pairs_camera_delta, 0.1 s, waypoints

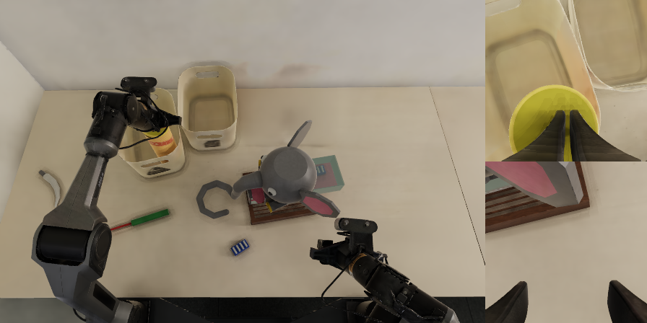R 219 201 753, -13 -6 99, 99 9 13, 57. L -222 -102 804, 5 0 100, 100 7 -5, 3. Camera 915, -1 -42 -91

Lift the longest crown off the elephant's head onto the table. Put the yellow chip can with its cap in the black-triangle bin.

R: position x=+0 y=-1 z=-1 rotation rx=+0.0 ry=-0.3 rz=-0.4 grip=-1 | L: position x=-12 y=-3 z=-11 rotation rx=+0.7 ry=+0.3 rz=+0.0 grip=-1
